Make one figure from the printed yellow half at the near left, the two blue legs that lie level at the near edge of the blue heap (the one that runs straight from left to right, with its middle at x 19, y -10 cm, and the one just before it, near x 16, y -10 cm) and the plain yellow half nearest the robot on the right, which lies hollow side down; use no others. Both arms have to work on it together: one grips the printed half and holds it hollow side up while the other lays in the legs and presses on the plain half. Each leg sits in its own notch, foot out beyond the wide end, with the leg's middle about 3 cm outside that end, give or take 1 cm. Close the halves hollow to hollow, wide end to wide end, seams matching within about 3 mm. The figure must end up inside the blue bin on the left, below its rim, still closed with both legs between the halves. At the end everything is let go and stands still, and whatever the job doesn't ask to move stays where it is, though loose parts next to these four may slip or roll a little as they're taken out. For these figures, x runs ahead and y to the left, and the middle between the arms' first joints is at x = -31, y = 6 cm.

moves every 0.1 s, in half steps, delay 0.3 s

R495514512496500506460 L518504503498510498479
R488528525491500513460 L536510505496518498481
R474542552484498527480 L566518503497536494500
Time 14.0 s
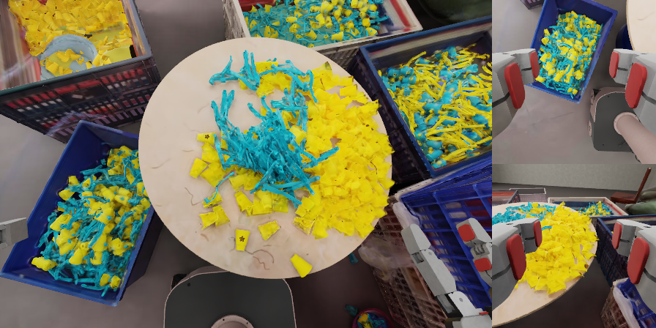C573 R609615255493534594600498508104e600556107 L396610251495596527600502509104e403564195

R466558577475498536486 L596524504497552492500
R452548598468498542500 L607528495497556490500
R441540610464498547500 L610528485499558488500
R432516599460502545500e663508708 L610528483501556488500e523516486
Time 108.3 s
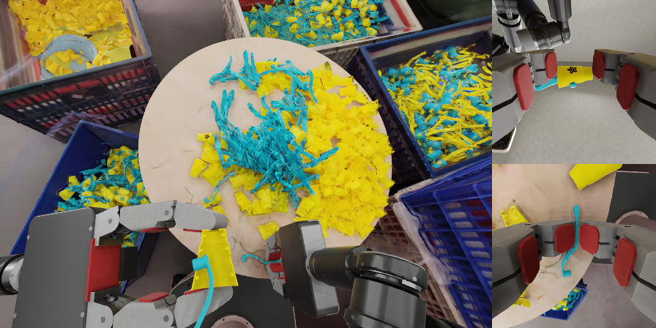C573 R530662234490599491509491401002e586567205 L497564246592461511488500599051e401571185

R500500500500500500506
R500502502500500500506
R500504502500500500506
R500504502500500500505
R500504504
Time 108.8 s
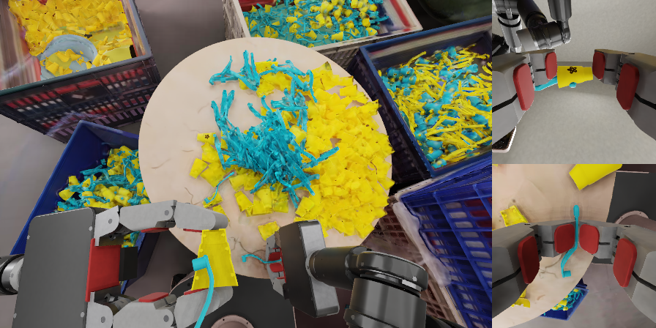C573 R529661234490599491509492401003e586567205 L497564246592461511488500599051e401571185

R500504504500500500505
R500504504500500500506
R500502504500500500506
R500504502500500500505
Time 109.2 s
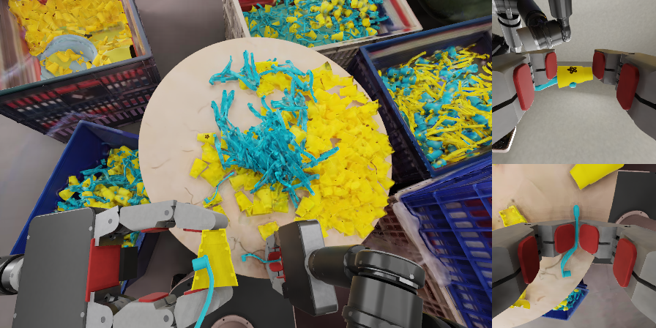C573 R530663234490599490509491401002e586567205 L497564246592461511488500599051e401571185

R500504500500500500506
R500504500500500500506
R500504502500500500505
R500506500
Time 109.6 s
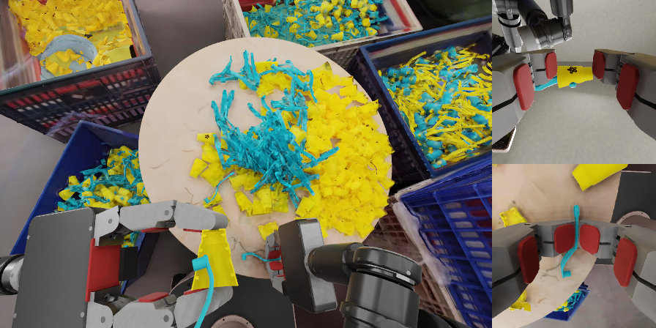C573 R530663235490599491509491401003e586567205 L497564246592461511488500599051e401571185

R500506500500500500506
R500504500500500500506
R500504500500500500505
R500502500500500500506
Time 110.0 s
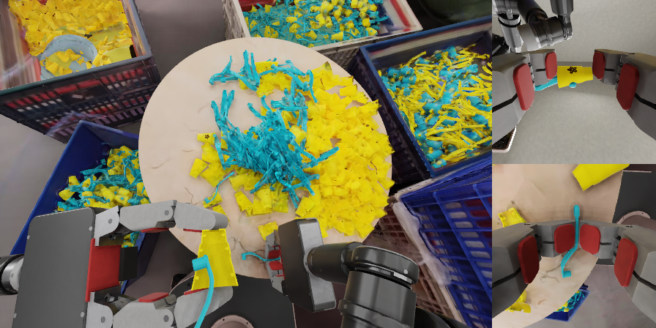C573 R530664235490599491509491401003e586567205 L497564246592461511488500599051e401571185

R500500502500500500506
R500500502500500500505
R500500500500498500505
R500500500500500500505
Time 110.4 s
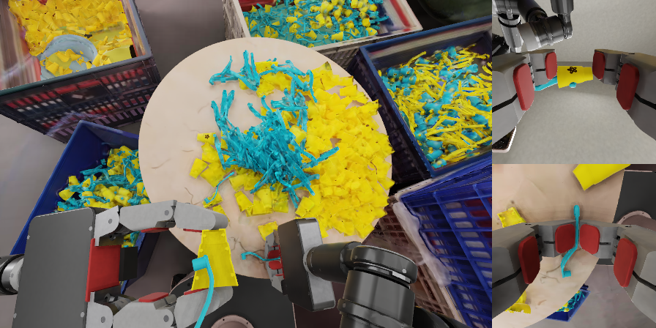C573 R530665235490599491509491401003e586567205 L497564246592461511488500599051e401571185

hold
R500500500500500500506
R500500500500498500506
R500500500500500500505
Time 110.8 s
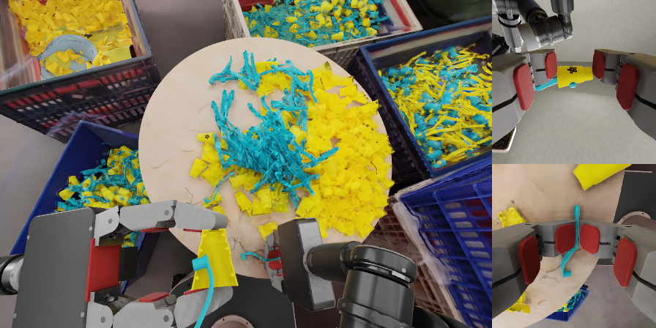C573 R530665235490599490509491401003e585567205 L497564246592461511488500599051e401571185

R500500500500500500505
R500500500500500500506
R500496500500500500510
R500494500500500500510
R498492500500500500516
R500492500500500500513
R500490500500500500511
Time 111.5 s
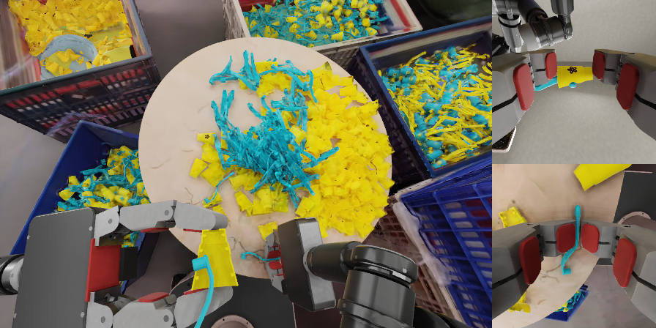C573 R530664235490599491510492401011e585567205 L497564246592461511488500599051e401571185

R500490500500500500508
R500488500
R500488500
R498494500
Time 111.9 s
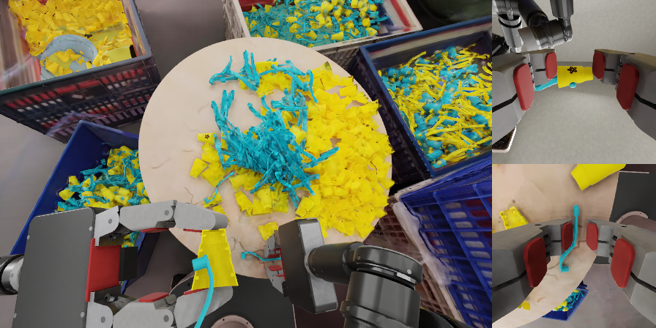C573 R530662234490599490510491401030e585566206 L497564246592461511488500599051e401571185

hold
hold
hold
R500490500
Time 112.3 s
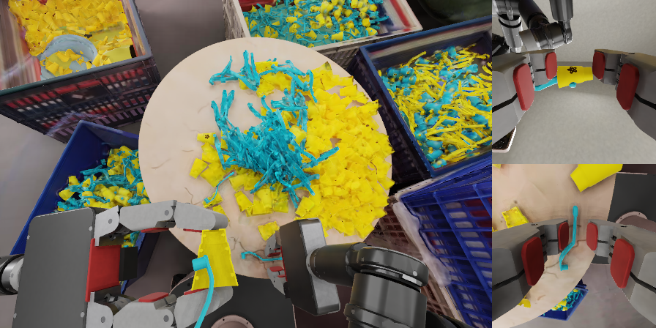C573 R530661234491599490510491401032e586567205 L497564246592461511488500599051e401571185

R500478500
R484478501505508516500
R470480500507514533500
R468490493507516541500
R462492495508520545500
R465496491506520547500e561554391
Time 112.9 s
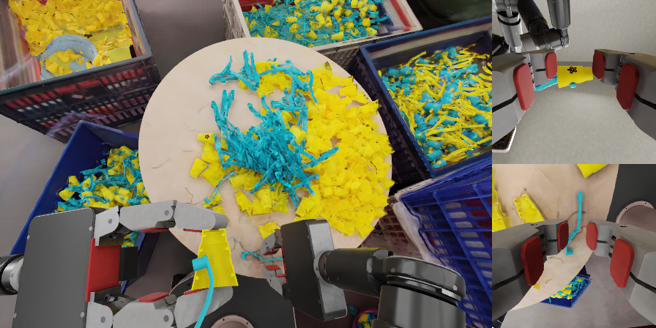C573 R526655235477597494505495400031e592572200 L497564246592461511488500599051e401571185

R465496489504520547500e554542382
R475500490501516534500
R485502493500510524500
R492500497501506512500
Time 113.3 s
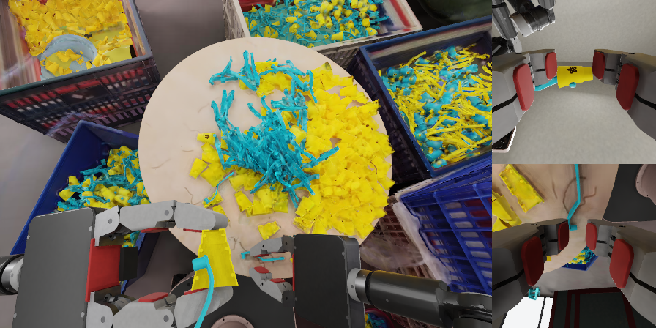C573 R517653235444583506490501401030e605582183 L497564246592461511488500599051e401571185

R502502496
hold
hold
hold
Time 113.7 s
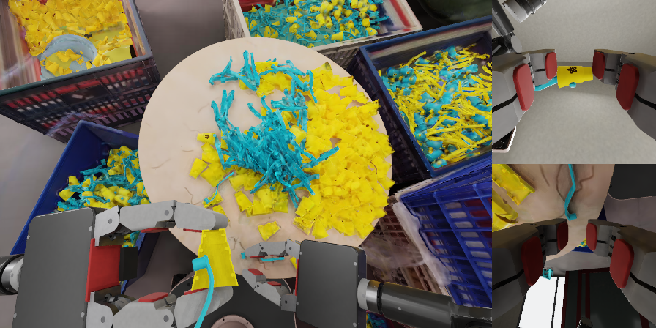C573 R514653234436576509485500401031e609584172 L497564246592461511488500599051e401571185

R500502498
R500502498
R502502496
R502502494
R502502496
